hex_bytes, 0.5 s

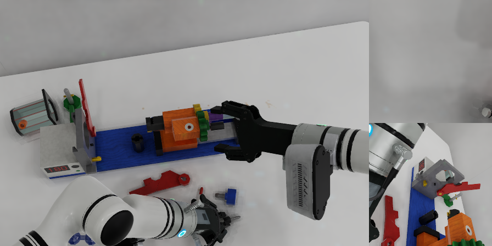R 63 622 306, -77 51 39, -11 -71 69, 61. L 69 766 188, 53 83 19, -34 1 94, 12. Camera 785, 0 89 46, 100 0 0

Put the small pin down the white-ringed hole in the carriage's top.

8008008008008008000017FA7FA7FA80A7F5801FFF
